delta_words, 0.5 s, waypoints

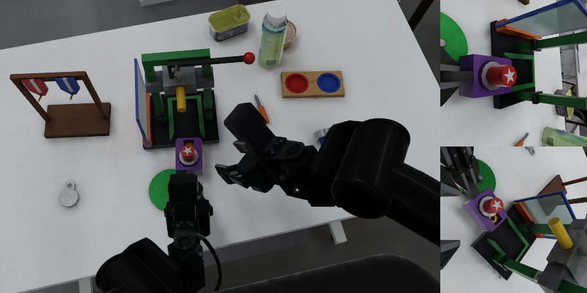R 22 763 301, -54 74 40, 60 1 80, 52. L -63 849 272, -3 58 82, 100 0 4, 12. Camera 900, 0 92 39, 100 0 0

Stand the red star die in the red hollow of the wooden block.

R left 6 up 2 away 4 ccw 1 open 1 L left 2 near 19 cw 5 close 12
